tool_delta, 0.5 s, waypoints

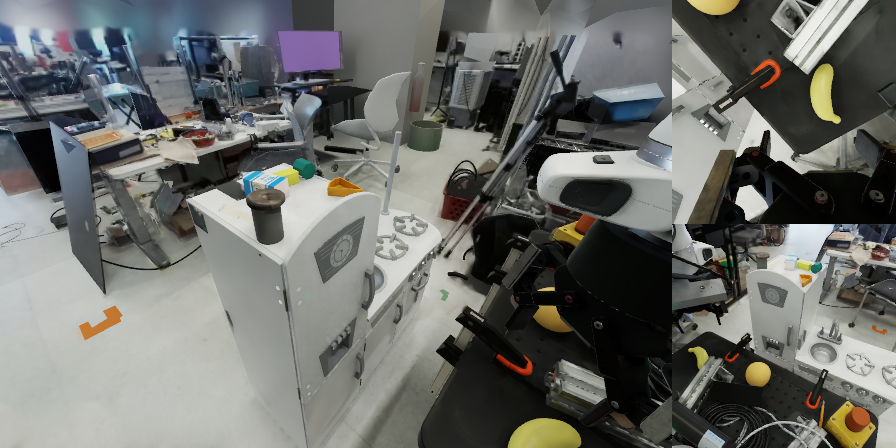R 212 270 141, -8 100 -2, 17 0 -98, 90. Camera 373, 1 57 82, 100 -1 0

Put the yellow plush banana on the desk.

R506495490500501501501
